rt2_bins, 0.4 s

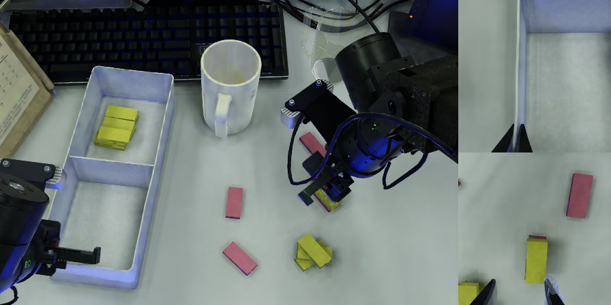R 339 -165 81, 19 18 -97, 65 -76 -1, 33. L 260 189 60, 56 -8 -83, -14 -99 0, 2. Camera -5 -5 711, 51 -4 -86, -1 -100 4

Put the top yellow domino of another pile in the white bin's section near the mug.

0 126 120 123 126 129 123 156 128 128 128 128 128 128 254
